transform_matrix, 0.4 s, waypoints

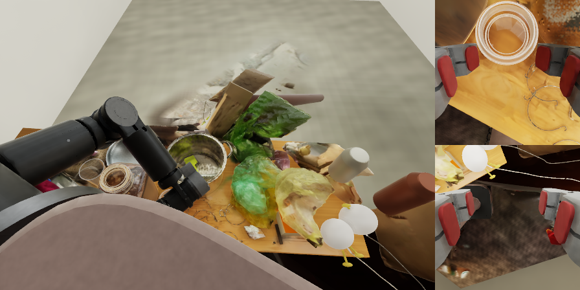R 330 -438 418, -3 -2 -100, 0 -100 2, 106. L 216 325 44, 20 29 -94, 82 -57 0, 77. Base. Head 29 56. Camera 71 39 914, 49 26 -83, 48 -88 1
right matrix: 1.000 -0.001 -0.026 0.330 -0.002 -1.000 -0.020 -0.438 -0.026 0.020 -0.999 0.418; gripper: 0.106
left matrix: 0.531 0.824 0.196 0.216 0.773 -0.566 0.285 0.325 0.346 0.000 -0.938 0.044; gripper: 0.077
base: 0.000 0.000 0.000
head: 0.500 0.978

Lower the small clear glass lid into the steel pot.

right matrix: 1.000 0.000 -0.026 0.330 -0.001 -1.000 -0.020 -0.438 -0.026 0.020 -0.999 0.418
left matrix: 0.524 0.830 0.192 0.198 0.778 -0.558 0.288 0.285 0.346 -0.002 -0.938 0.185; gripper: 0.074
head: 0.497 0.979
